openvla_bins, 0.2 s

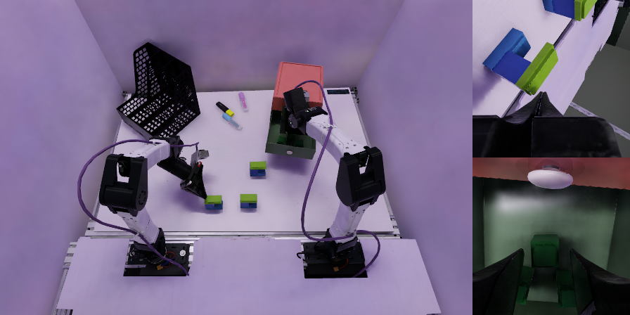R 219 -109 1021, 10 -14 99, 99 9 -9, 52. L -113 131 933, 79 52 33, 52 -28 -81, 0. Camera 952, -2 -52 -86

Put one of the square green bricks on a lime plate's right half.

128 128 127 128 128 128 162 128 128 128 128 128 128 0
